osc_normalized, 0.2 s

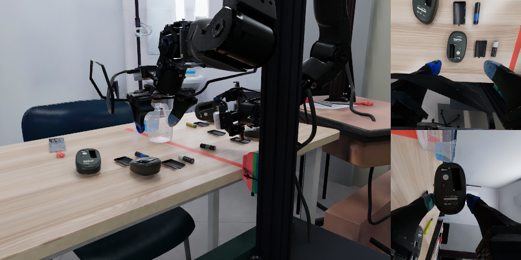R 267 -87 107, 100 -1 -5, 5 13 99, 57. L 189 188 113, 40 1 -92, 3 -100 0, 79. Camera -405 620 289, 71 -66 -24, -68 -73 0

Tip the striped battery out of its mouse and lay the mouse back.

[0.009, -0.040, 0.003, 0.228, 0.036, -0.029, 0.64, 0.000, 0.000, 0.000, 0.000, 0.000, 0.000, -0.75]
